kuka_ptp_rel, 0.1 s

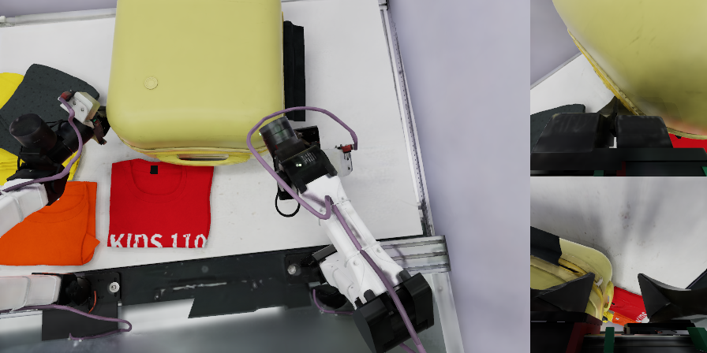R joints 21 73 55 -58 16 109, 249 -221 110, 32 -17 -93, -95 -5 -31, 88. L joints -8 94 40 37 32 16, 418 167 117, 73 -63 -26, -67 -73 -12, 0. Camera 66 -159 885, 20 -2 -98, -10 -100 0

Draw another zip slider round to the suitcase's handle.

R: PTP_REL {A1 -0.41, A2 0.34, A3 0.10, A4 0.05, A5 -0.25, A6 -0.58}
R: GRIP(88.4)
L: PTP_REL {A1 -0.67, A2 -0.03, A3 -0.03, A4 -0.34, A5 1.54, A6 -0.34}
